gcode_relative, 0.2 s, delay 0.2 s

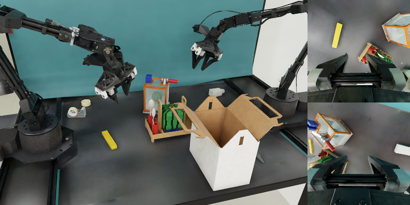R 207 -181 184, 15 42 -89, 34 -87 -35, 53. L 24 186 177, 24 -15 -96, 55 -79 26, 45. Camera -811 277 627, 84 -21 -49, -24 -97 0

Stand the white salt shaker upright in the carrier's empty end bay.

T1 G91 G1 X3.9 Y-10.5 Z-0.1 A1.3 B2.2 C-5.2 S54.0
T2 G91 G1 X-11.6 Y8.2 Z-24.2 A3.7 B-1.2 C-3.6 S45.6
